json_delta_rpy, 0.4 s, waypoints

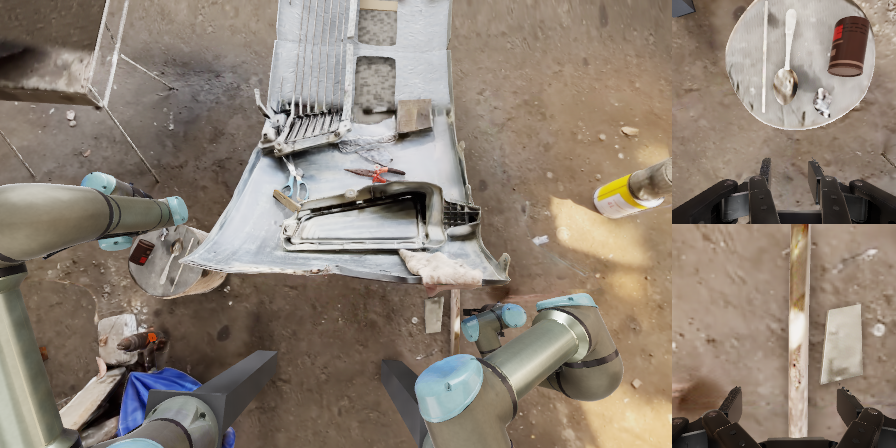R 275 -593 210, -1 0 -100, 0 100 0, 87. L 537 583 542, 3 -7 -100, 27 96 -6, 37. Camera 286 -15 1715, 21 1 -98, 7 -100 0

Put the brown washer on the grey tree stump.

{"right": {"position": {"x": 0.0, "y": 0.1, "z": 0.1}, "grip": 1.00}, "left": {"position": {"x": 53.7, "y": -83.5, "z": 92.2}, "rotation": {"roll": -5.6, "pitch": 1.7, "yaw": 11.5}, "grip": 0.35}}
